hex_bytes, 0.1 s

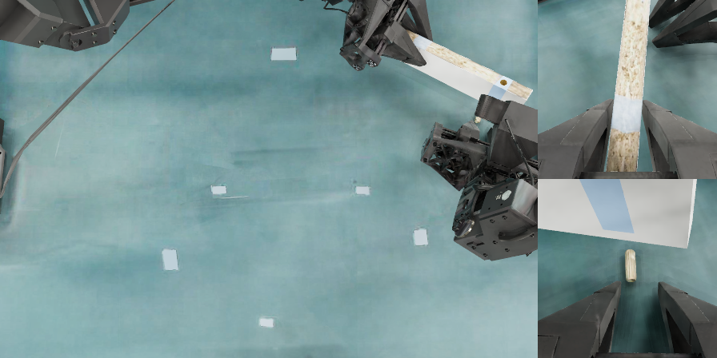R 299 666 222, 31 52 80, 93 0 -36, 25. L 205 619 312, 76 49 -43, -49 -2 -87, 16. Camera 687, 0 98 22, 100 0 0

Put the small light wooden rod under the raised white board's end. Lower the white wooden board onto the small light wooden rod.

8077FF7A78008008009507EE7FA8108027D87FFFFF
